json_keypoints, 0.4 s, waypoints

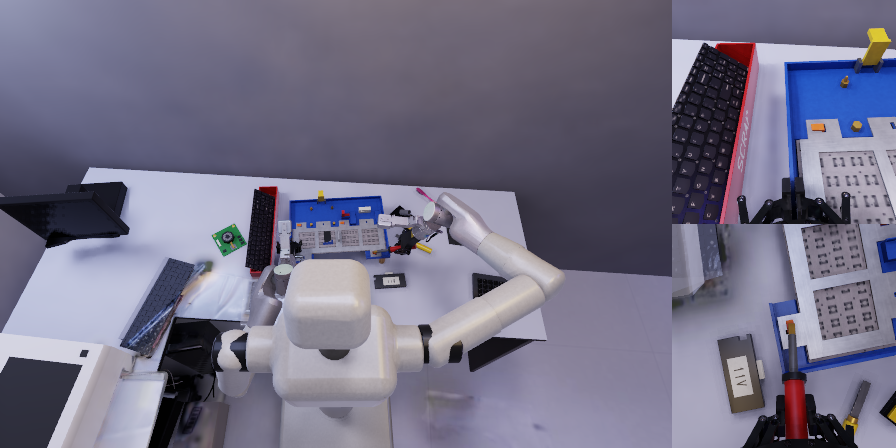R 398 -235 132, 6 36 -93, 99 -14 0, 19. L 460 154 89, 83 3 -56, 3 -100 0, 4. Camera -182 1 1288, 51 -1 -86, -3 -100 0
{"right": {"points": [391.5, -277.5, 243.5, 378.9, -231.9, 131.5, 417.3, -237.5, 131.7]}, "left": {"points": [360.1, 150.5, 155.8, 460.0, 142.0, 88.8, 459.2, 166.0, 88.9]}}

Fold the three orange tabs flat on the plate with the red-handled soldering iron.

{"right": {"points": [390.3, -276.9, 234.9, 386.3, -232.7, 122.9, 406.1, -235.5, 122.9]}, "left": {"points": [360.0, 150.5, 155.8, 459.8, 144.2, 88.7, 459.1, 164.1, 88.8]}}
